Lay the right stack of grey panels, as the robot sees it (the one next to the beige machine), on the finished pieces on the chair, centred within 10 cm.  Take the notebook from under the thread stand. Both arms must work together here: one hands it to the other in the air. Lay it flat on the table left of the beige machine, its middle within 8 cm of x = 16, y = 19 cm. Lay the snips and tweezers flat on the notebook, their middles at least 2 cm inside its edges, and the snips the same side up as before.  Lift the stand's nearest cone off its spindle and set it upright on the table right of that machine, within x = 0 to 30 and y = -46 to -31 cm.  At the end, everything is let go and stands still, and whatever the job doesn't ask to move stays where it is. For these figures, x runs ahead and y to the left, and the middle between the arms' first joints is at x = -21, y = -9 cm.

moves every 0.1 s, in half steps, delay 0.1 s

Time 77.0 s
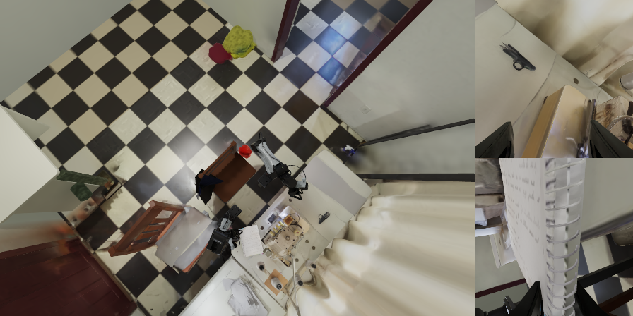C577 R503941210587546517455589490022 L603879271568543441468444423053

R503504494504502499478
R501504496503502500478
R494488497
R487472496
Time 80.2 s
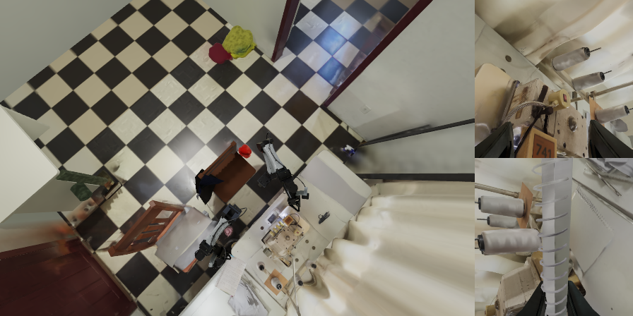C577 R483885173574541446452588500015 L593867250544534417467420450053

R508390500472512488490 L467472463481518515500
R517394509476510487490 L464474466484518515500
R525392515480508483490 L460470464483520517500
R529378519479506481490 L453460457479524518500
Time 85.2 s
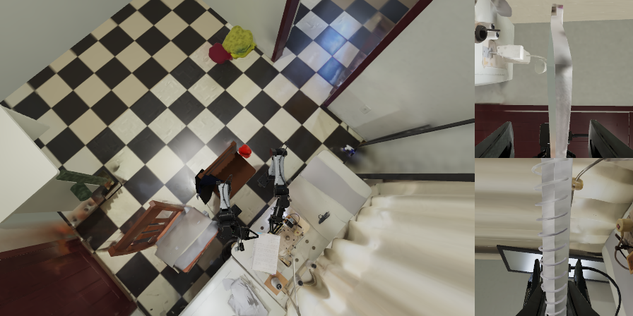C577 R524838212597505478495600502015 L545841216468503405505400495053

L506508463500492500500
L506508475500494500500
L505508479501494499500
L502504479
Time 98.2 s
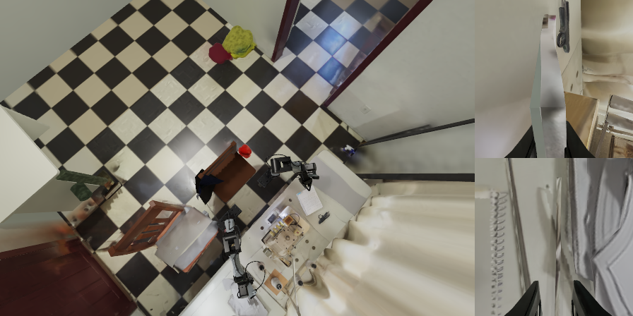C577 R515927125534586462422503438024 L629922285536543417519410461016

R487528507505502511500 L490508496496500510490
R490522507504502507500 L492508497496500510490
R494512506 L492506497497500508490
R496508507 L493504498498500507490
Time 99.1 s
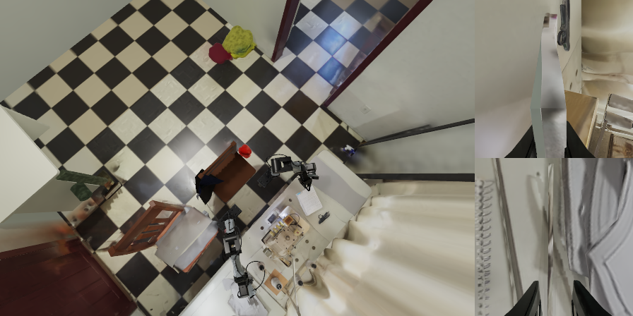C577 R514930125529588462421500439024 L628923285535542416520409462016

R500504503
hold
hold
hold
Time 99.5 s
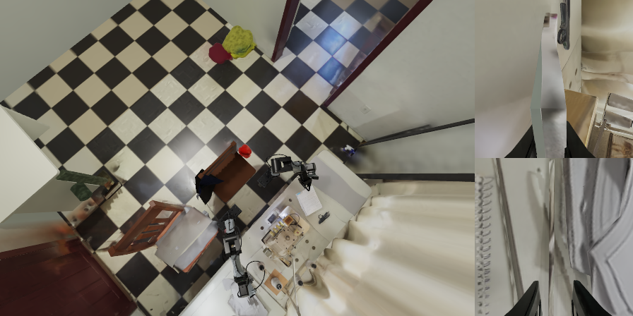C577 R514931125529588463421500439024 L628923285534542416520409463016

hold
hold
R503528503500502500500 L501500499500498500525
R506556506500504500500 L501500499500500500525
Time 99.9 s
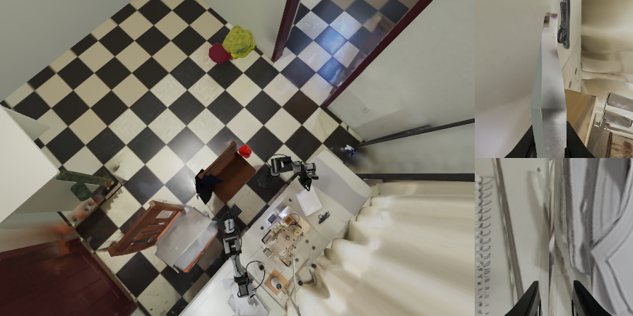C577 R514931125529588462421500439024 L628923285534543416522410463018

R504562510 L503496500500500497519
R501554510506504500500 L513474496496504484500
R499532501 L510486502496506482500
R499524496 L507502507496506484500
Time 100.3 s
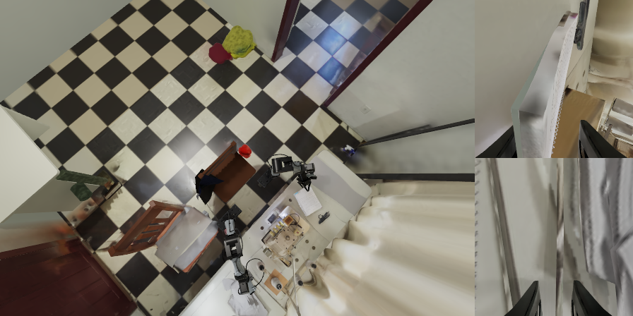C577 R514941127529589464421501438024 L627927286533546418529412462040

R497514497 L497520511496506490500
R497514503 L491530517497504491500
R496514504504504501495 L490532518497504491500
R496514504504504501495 L491530520497506489500
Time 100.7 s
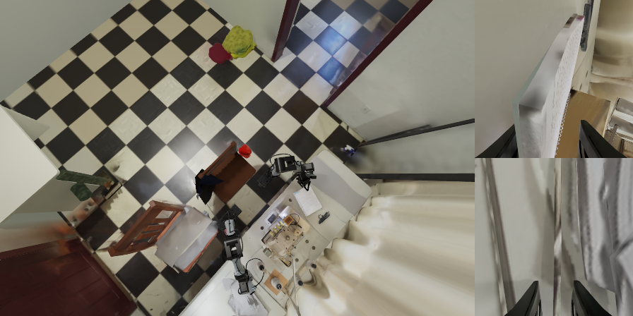C577 R515942126530588462421500438023 L626931287534546418527412462040

R496514504504504501492 L493532518497506489500
R496514504504504501492 L491530517497506489500
R494514503503504503492 L487514527497506489500
R494514503503504503494 L484500535496504487500
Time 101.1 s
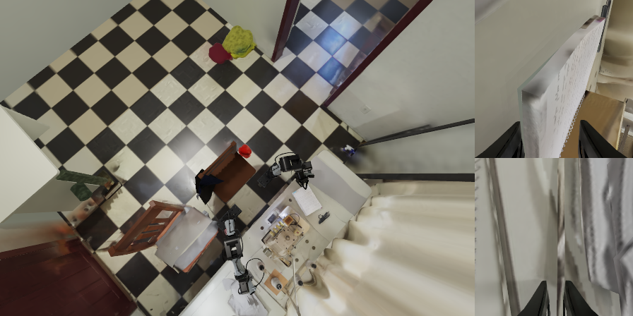C577 R515942126531587462421501438012 L624938291533546417529412462040

R493514504503504503495 L489488544497506483500
R493514504503504503495 L496486548502506479500
R491514506503502503495 L508456540505506473500
R491514506 L515426527506508469500
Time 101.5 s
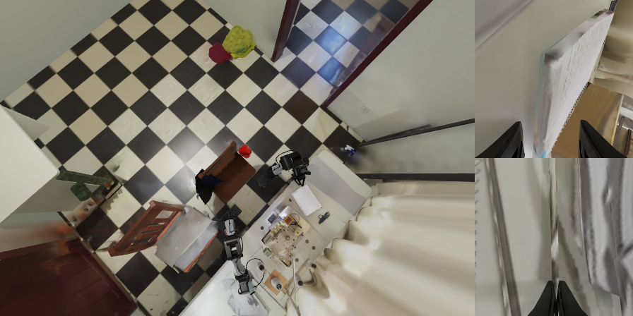C577 R516942126531587462421501439004 L619938296531545416535413466040

R491512506 L522406520506506469500
R491490506504502504506 L541420513515516461500
R490468507 L549444505519526459500
R476450524500498503500 L550462497522534459500
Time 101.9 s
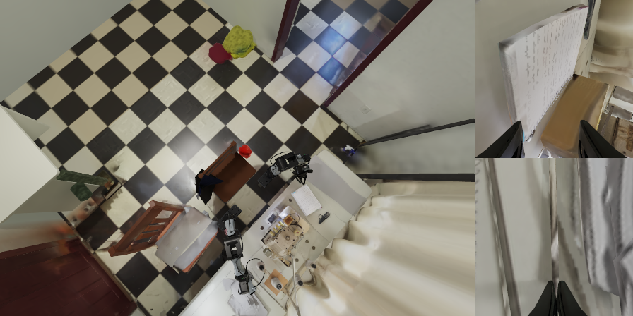C577 R515942126531588463421502439004 L620927298530545416527411462040

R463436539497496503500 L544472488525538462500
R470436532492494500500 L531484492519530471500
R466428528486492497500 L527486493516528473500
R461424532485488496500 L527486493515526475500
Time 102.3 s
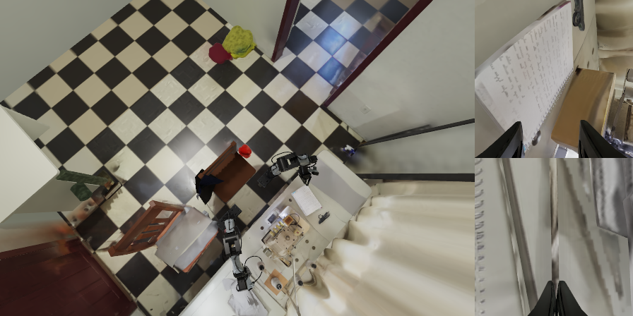C577 R510941135527591469421503439005 L625923296522549416508413452040

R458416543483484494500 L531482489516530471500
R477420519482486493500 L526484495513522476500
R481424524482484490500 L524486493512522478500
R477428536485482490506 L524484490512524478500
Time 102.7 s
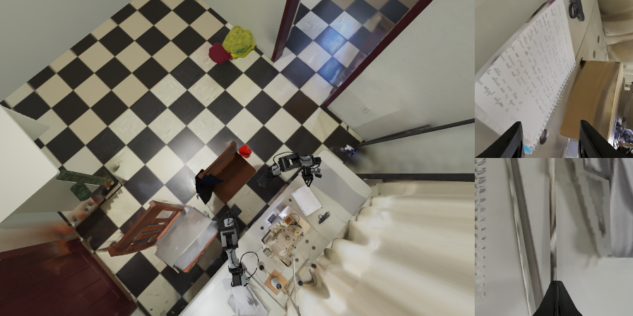C577 R503936143526592470422502437000 L628921294515553416496416446040

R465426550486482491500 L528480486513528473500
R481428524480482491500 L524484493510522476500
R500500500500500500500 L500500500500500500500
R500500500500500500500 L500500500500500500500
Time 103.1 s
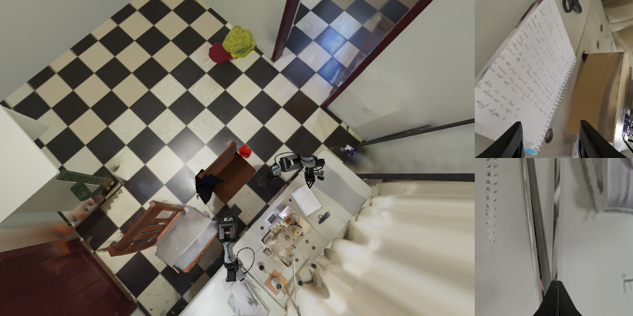C577 R496933151528592471424502435000 L630919292510556418484419443040

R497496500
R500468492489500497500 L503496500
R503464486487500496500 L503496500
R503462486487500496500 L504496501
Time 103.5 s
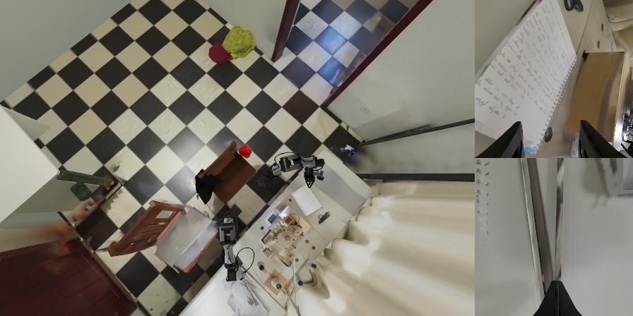C577 R496937153526594476424504436000 L629920292509556418486419443040

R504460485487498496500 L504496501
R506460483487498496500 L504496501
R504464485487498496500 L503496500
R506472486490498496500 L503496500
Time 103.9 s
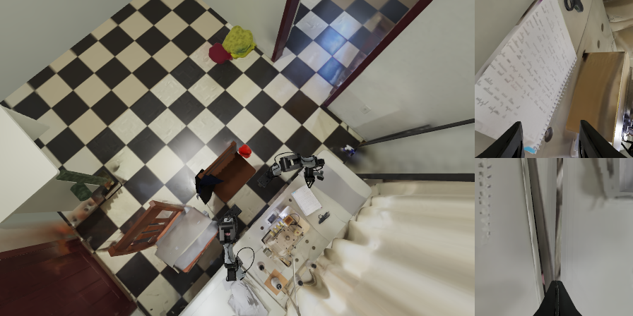C577 R496935152526593474424503435000 L629920292509556418486419443040

R504482490494498497500 L503496500
R506488492 L503496500
R503490492 L503496500
R503490492 L503496500
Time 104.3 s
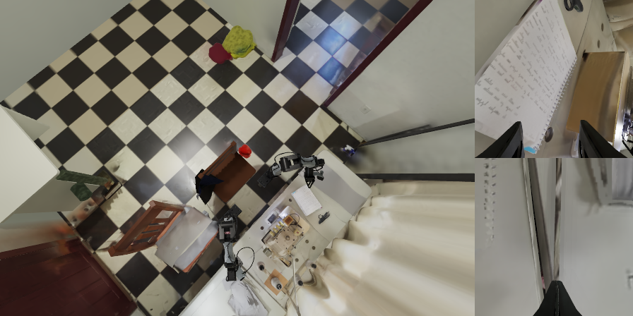C577 R496933152527592472424502435000 L629920292509556418486419443040

R502494493 L503496500
R500498497 L503496500
L503496500
L503496500
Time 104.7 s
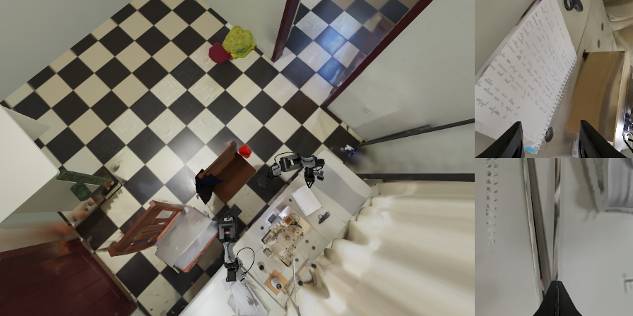C577 R496932151528592471424502435000 L629920292509556418485419443040

L503496500
R507484490489504494500 L510492493506512492512
R517468480479506490500 L516490485513526485512
R527468471479508490514 L522490479519536476506
R536490476490508490509 L519500479522540476500
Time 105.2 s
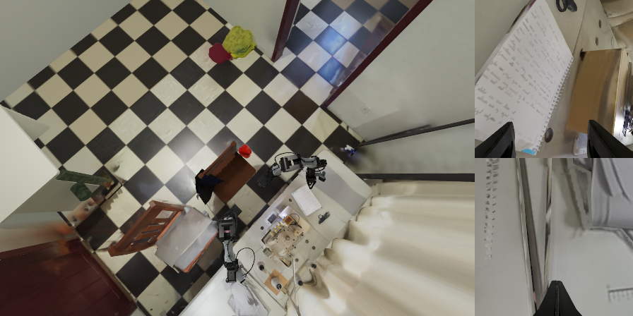C577 R497927146529587461424497435003 L631916290507557418476421443051

R543516472503506494514 L514504480522542476500
R546524461507506496509 L514506480522542476500
R545528448507506499518 L514506480523544475500
R542526443506506500512 L513506479522544476500
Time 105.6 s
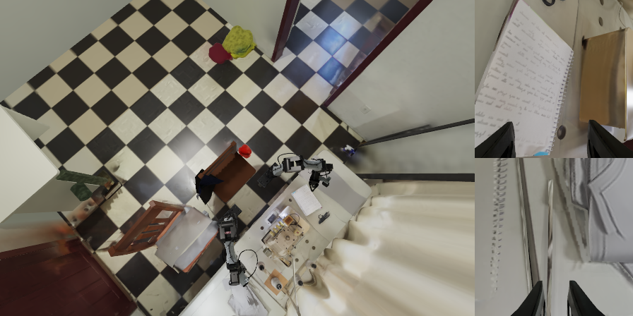C577 R504926140533585458423498436022 L634913285497564423454431444051

R527522462504506501506 L513506479522546476500
R512522480504506501500 L513508479520546475500
R501520496504506504500 L514510480520546475500
R501520496504506504500 L517512480520546475500
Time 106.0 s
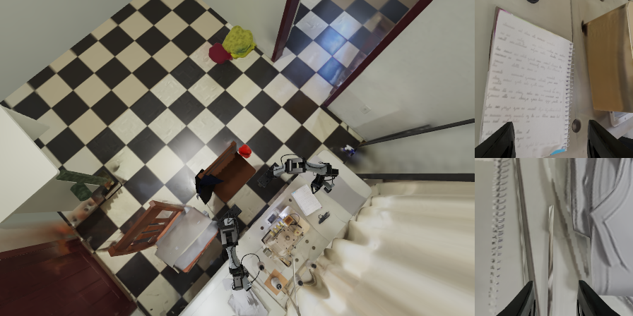C577 R508926135534585458423499436031 L636911280489572431433443452051

R500520497504506504500 L520516481522546476500
R500520497504506504500 L520520481522544476500
R501518499503504503500 L522524479520544478500
R500512500 L523524481520544478500
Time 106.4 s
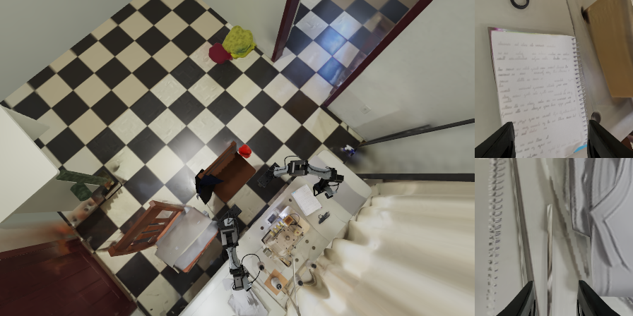C577 R508928134532585459422499437031 L640910275485579440416458466051

R500506500 L526528478520546478500
R500504503 L526530478522546476500
R500504503 L527532476522546476500
R500504503 L530534476523546478500
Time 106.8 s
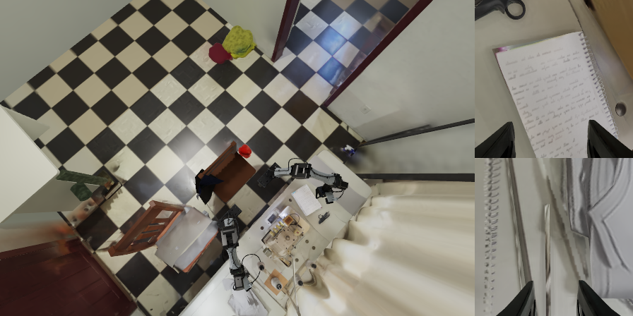C577 R508928134531585458422498438031 L644911270483585450405472484051

R500504503 L531538475522546479500
R500504503 L533542474523544478500
R500504503 L533546474523544478500
R500502503 L534546472523544478500
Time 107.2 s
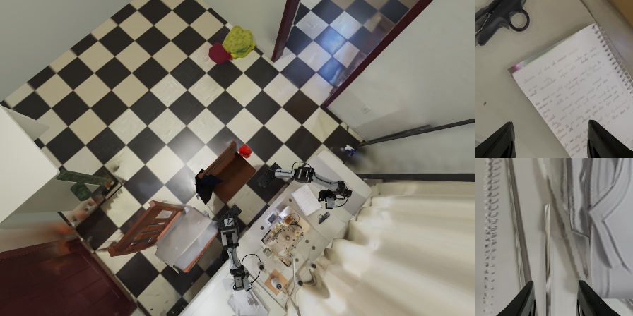C577 R508928134531585458422498438031 L649914264484591461401486506051

R500502503 L534550469523544478500
R500504503 L534552469523544478500
R500504503 L533554465524544479500
R500502503 L533554465526544478500
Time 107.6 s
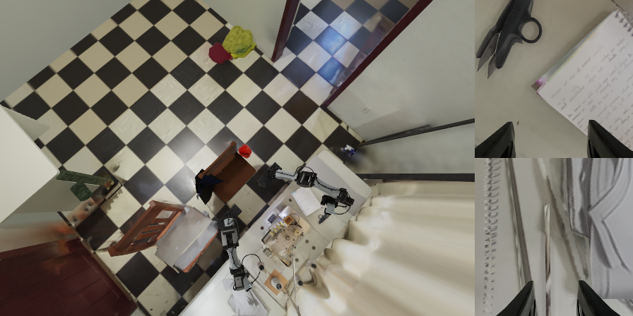C577 R508928134531585458422498438031 L654918256489595471404498528051

R500502503 L532554464526544478500
L529554464526544478500
L526552466524542479500
L520550472524536482500
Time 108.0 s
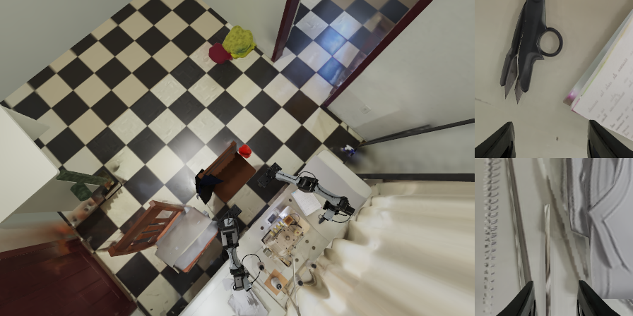C577 R508928134531585458422498438031 L659923248497598481414507550051

L517546480521530485500
L513538493519520490500
L510536496516516493500
L510534496514514495500
